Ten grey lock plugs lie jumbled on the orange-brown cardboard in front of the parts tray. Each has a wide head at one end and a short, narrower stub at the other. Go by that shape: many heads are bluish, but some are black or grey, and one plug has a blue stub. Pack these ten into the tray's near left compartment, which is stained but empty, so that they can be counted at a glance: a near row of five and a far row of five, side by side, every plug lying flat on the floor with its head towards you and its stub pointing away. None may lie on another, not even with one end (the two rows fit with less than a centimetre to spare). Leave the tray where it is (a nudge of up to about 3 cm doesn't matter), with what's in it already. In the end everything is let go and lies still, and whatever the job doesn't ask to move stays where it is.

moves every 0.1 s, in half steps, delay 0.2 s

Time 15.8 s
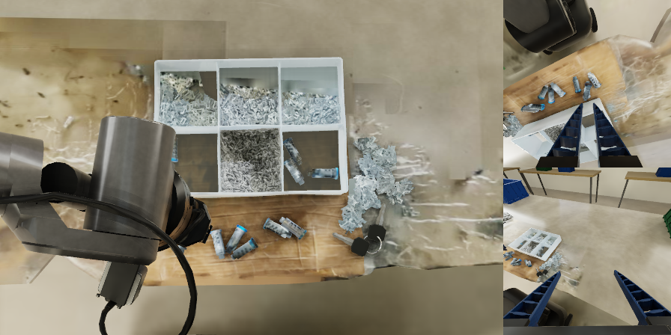C581 R598666265470559575593500538101e596643155 L470712268500600500409500541019e413611265

L498506494500510500500
L498506494500510500500
L498508494500512500500
L498506494500510500500e493514501
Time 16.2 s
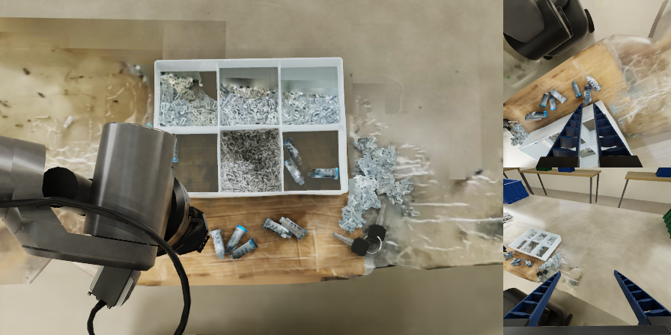C581 R598666265470559575593500538101e596643155 L470714267500600500413500549019e412612266

L499506493500510500500e493516501
L501508494500512500500
L499506496500510500500
L499504498
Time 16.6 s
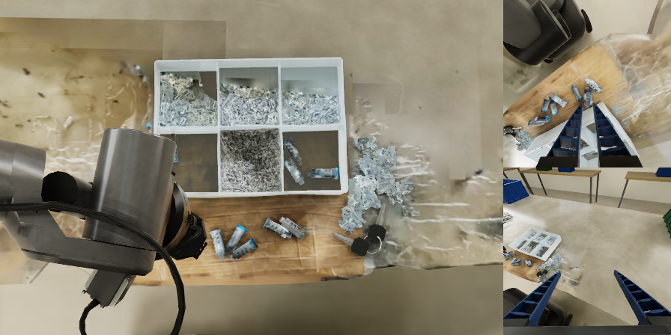C581 R598666265470559575593500538101e596643155 L470715266500600500417500555019e412614266

L499502498
hold
hold
L499510498
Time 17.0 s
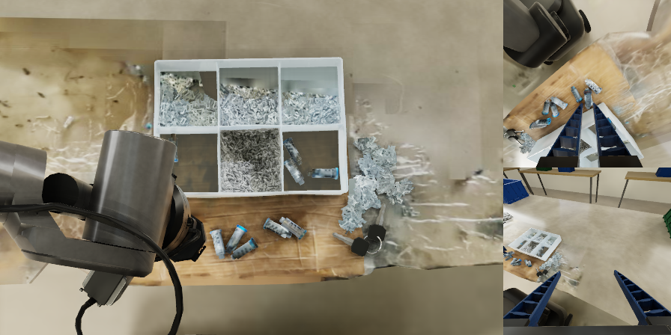C581 R598666265470559575593500538101e596643155 L470715266500600500418500557019e412615266

L499518498
L499520498
L500516500
L500514500
L500512500
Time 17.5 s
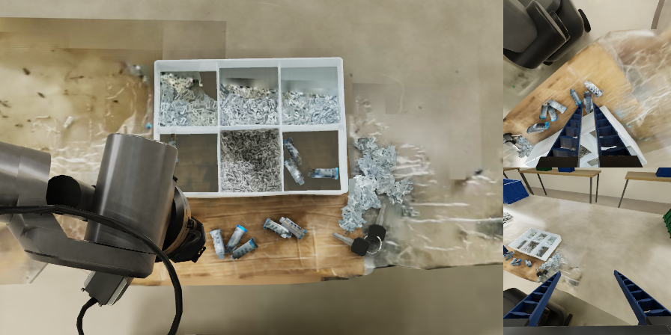C581 R598666265470559575593500538101e596643155 L470719266500600500418500557019e412616266

L500508500500500500489
L500504500500500500489e494512499
L500500500500498500494e494510499
hold
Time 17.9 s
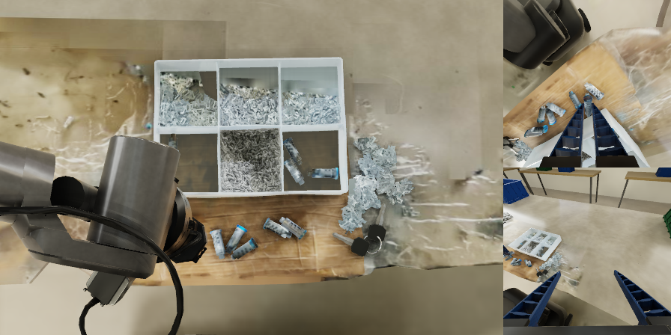C581 R598666265470559575593500538101e596643155 L470720266500600500418500558012e413618267

hold
hold
L498480501500500500504
L498458501
L501444504
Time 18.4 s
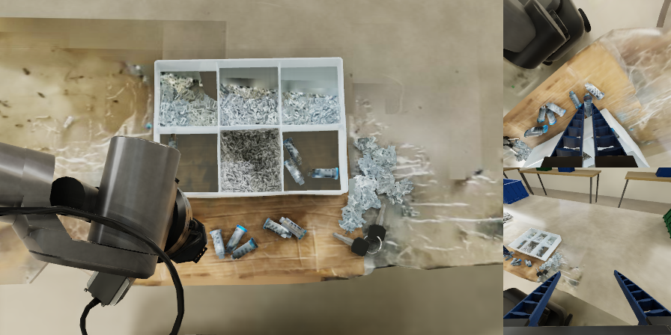C581 R598666265470559575593500538101e596643155 L470719265500600499418500557012e412617266

L503444503
L503466503
L501488502
hold
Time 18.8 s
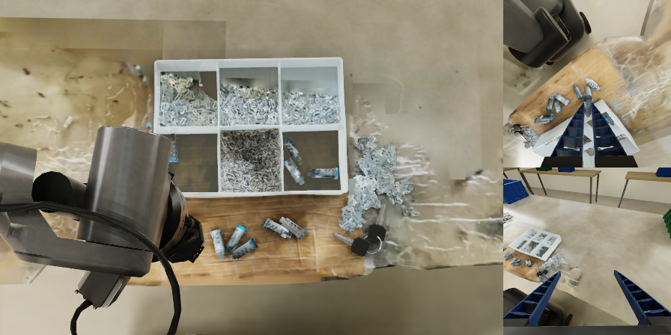C581 R598666265470559575593500538101e596643155 L470710266500600500418500557012e411612265

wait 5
L507498531501486502500
L512498560503474503500
L517500574504468505500
L516500570502468506500
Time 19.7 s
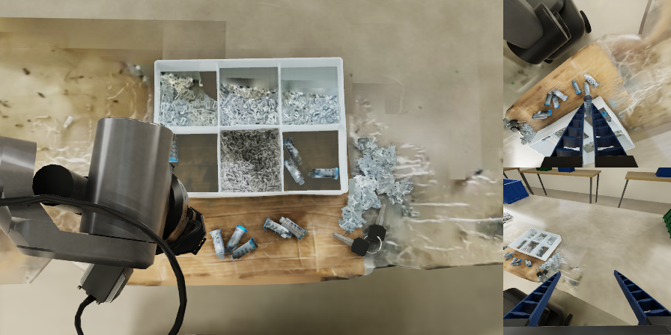C581 R598666265470559575593500538101e596643155 L471709272499600501413498549012e412612265

L515500560502468506500
L513502551501468504500
L509508539501470504500
L507510533502468506500
